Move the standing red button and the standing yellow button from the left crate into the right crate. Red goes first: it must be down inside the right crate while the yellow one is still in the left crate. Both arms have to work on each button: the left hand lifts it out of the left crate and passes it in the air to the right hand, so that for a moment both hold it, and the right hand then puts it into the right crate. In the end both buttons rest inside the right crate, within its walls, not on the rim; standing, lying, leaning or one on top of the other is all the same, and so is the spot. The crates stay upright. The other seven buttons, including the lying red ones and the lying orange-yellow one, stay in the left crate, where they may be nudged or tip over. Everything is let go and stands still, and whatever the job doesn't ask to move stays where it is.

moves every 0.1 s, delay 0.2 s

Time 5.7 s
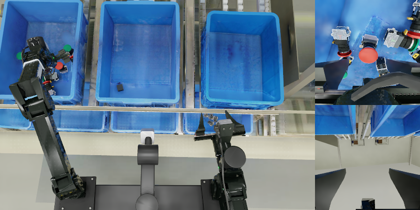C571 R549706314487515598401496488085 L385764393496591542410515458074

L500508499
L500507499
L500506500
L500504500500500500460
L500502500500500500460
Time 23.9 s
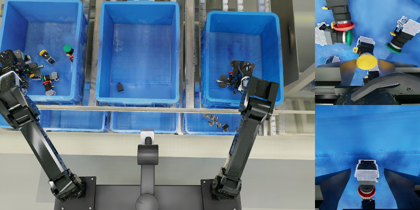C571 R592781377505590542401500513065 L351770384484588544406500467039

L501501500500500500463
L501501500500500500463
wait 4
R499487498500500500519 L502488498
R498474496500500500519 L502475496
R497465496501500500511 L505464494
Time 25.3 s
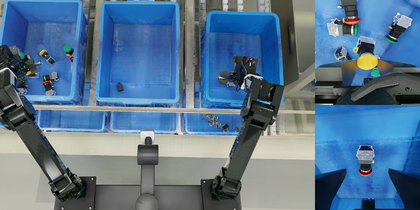C571 R590767375506590543401500512083 L355756381485588544405500468038

R482470495505491502500 L526472493506510500490
R480470495506488502500 L527473494507513500490
R477472495508485502500 L529474495508516500490
R475472496510483502500 L530474495509517500490
R472475496511482502500 L531475494509518500490
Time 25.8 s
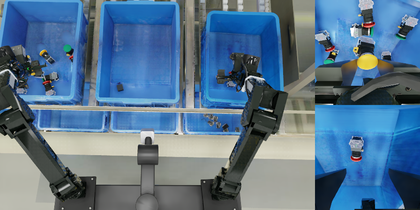C571 R583753371499588548400498501083 L368745375492587549402503480038

R470476497511482502500 L532475494510519500490
R469478496511482502500 L532475494510519500490
R467479496511482503500 L532475495510519499490
R466481495511482503500 L532475494509519499490
R466483495511482502500 L533475493509520499490
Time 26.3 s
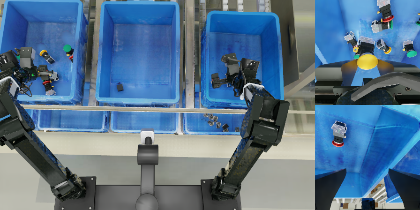C571 R570744368482580558403497474083 L382737370508580559400505507038

R465484494511481502500 L534475492509520499490
R465484494511482503500 L535476492509519499490
R465485493511482503500 L535478491509519499490
R464486493511482503500 L536479491509519499490
R464487493511482503500 L537482491509519498490
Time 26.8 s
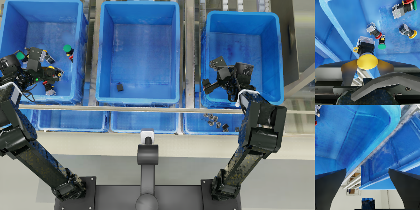C571 R556738365464570561414499449083 L397728367527572564407504535038

R464488493511482503500 L538483491509520498490
R464488492512482503500 L539485490509520498490
R464488491512482503500 L539486490509519498490
R464487491511482503500 L540489491509519498490
R464487491511482503500 L540490492509519498490
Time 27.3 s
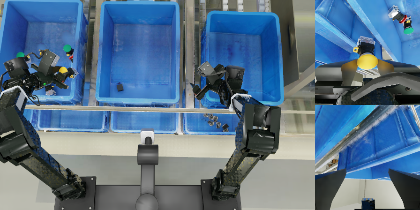C571 R540735361445560558430506429083 L413723362546564561420499560038

R464488491511482503500 L540492492509519498490
R464489490511482503500 L540493492509519498490
R464491490510482503500 L540494492510519498490
R464492489510482503500 L539495493510519498490
R465491489510482503500 L539496493509519497490
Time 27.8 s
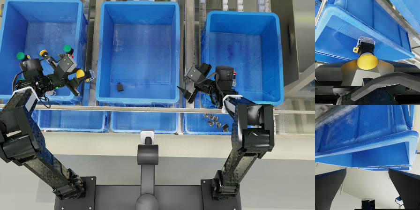C571 R524731358429549550451516414083 L430722359563557553440492580038

R465490491511482503500 L539497492509519497490
R465490491511482503500 L539498491508519497490
R465491491510482503500 L539497491508519497490
R465492491509484503500 L539497491508519497490
R465493491507486503500 L539496491509519497490
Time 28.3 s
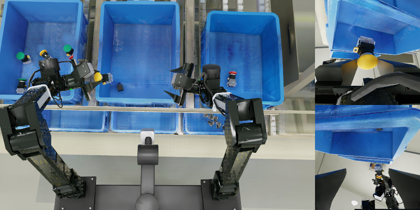C571 R509729354416541536474529408083 L448724356577550539465482592038

R467495492505490503500 L536496491508517497490
R472495495504493502500 L531496492506514497490
R480496497502496502500 L522494495504510497490
R485497499 L518494495503508497490
R487499500 L516494495502507497490
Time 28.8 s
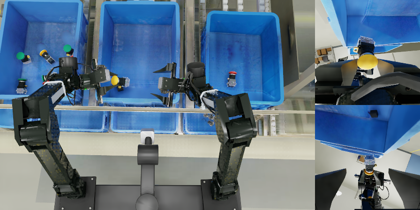C571 R494727351410536525489537408083 L464725353585546524489472595038

R487499500 L516495495501506497490
R490499500 L513494496501505497490
R492499500 L510494498501503497490
R493500501 L509494498501502497490
R493500501 L509494498500502497490
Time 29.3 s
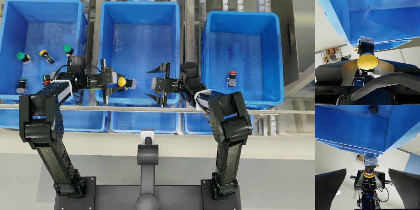C571 R489728351410536524490537408083 L470726352587545518496469595038

R493500501 L509495496499502497490
R493500501 L509495497499502497490
R495499500 L506495497
R497498500 L503495497
R499497500 L501495498
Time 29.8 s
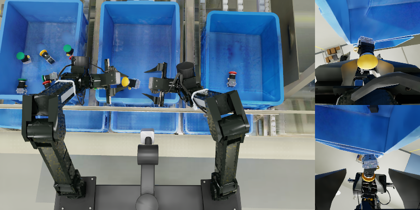C571 R486729352410536524490537408083 L473726352588545517498467594038

R499498499 L501495498
R499498499 L501494498
R499498499 L501494498
R499499499 L501495498
L500496499
L500497500
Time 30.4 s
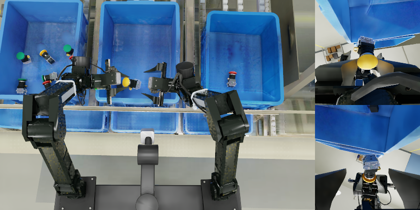C571 R486729352410535524490537408083 L474725351589543516498468595038

hold
hold
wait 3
R492503501500500500493
R485505502500500500493
R486506503500500500495
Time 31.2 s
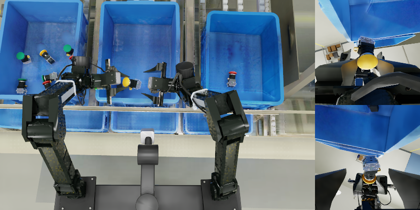C571 R485728352409535524490537408082 L474725351589543516498468595038

R490505505
R491505506
R491505505
R494504503
R496503504
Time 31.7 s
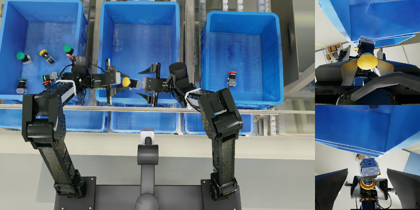C571 R479730352409534523491536407077 L474725351589543516498468595038

R495503505
R493504505
R495504504
R496504504
R496503504
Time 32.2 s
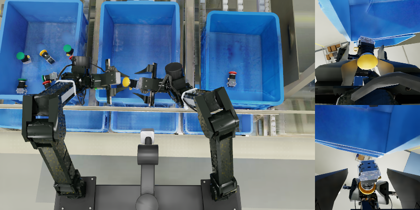C571 R476731353409535523491536407077 L474725351589543516498468595038

R497503503500501499460
R499502503500501499460
R501502503500501499460
R501503503500501499460
R502503503500502499460
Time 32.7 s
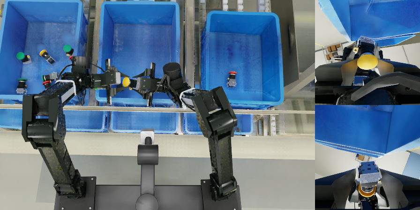C571 R475732353409534523491537407043 L474725351589543516498468595038

R502503503500502499460
R502503503500502499460
R502502503
R501502502
R501502501
R501502501
R501501502
R501501501
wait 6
